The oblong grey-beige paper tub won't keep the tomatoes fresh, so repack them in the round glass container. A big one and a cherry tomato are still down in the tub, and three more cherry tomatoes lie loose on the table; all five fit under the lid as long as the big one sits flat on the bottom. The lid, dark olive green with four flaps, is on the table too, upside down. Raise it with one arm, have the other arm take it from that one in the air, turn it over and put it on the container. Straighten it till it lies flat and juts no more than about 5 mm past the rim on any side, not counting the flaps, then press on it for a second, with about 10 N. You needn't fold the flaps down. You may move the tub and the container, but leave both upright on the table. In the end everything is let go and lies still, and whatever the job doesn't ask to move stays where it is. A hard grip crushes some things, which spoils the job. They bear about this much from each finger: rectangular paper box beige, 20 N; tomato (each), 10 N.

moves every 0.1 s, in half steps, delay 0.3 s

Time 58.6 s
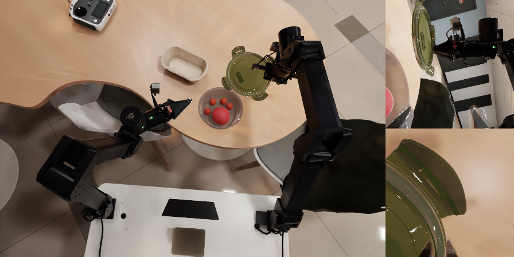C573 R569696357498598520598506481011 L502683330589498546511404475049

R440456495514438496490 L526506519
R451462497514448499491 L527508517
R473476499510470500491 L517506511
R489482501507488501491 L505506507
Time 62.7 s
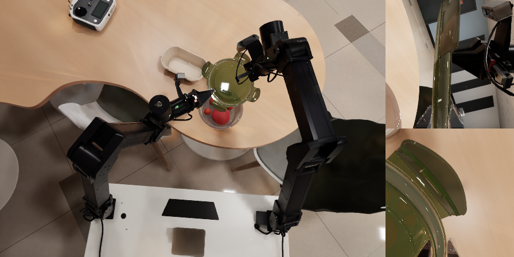C573 R551685355488595528590499544018 L521684340588497547512405472014

R501506498
R501506498
R508478491503500500500
R513452484507500501500
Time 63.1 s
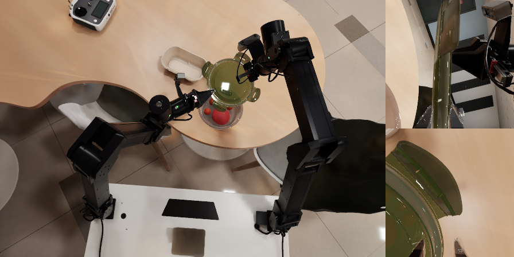C573 R551684355488595528590499543024 L521684340589497546511405472014

R541450481507500501500
R565460486
R587482491498500499500 L495496493535498520490
R587494491494498498500 L493492487571496539490
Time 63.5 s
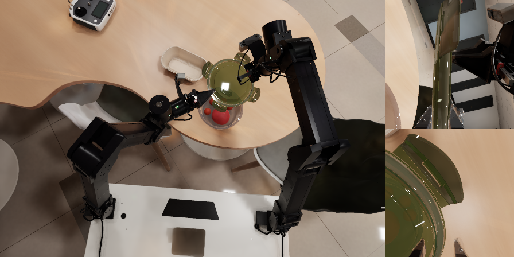C573 R552681353488595529590498544024 L521684340589497546511405472014

R551498495 L491488482596494550490
R517502498 L491490482604494553490
R494500501 L491494482604494556490
R496498502 L493494484604496556490
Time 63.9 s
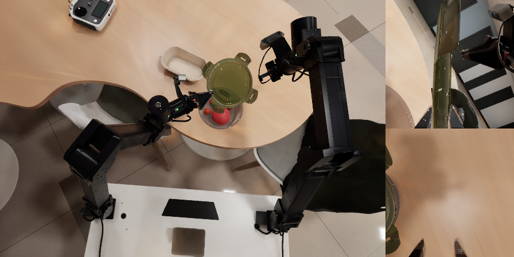C573 R568677351489595529591497542024 L520683338589498546525417449014

L493500484603496557490
L491506482603496557490
L491512482602498559490
L491514482600498560490
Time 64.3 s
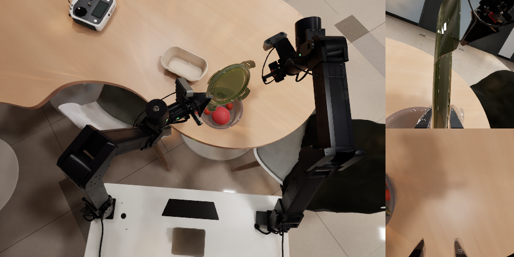C573 R569677351489595528590498543024 L519683334588498547545475414014

L491520482600500560490
L493528484601500563490
L491532485593500560490
L493532487588500556490
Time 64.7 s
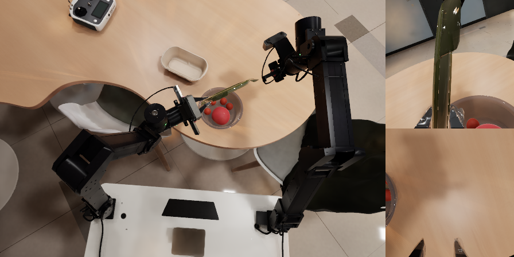C573 R569677351488595528590498544024 L518686331588502547541545420014

L495536491576502549490
L497538495566502543490
L497548497555504537490
L498550499549504535490
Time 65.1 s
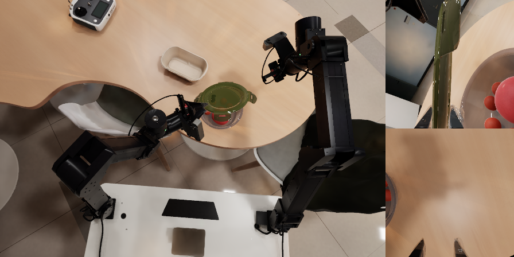C573 R569677351488595528590498544024 L516692329587508548514590459014

L500532500531502522490
L500510500515500510490
hold
hold
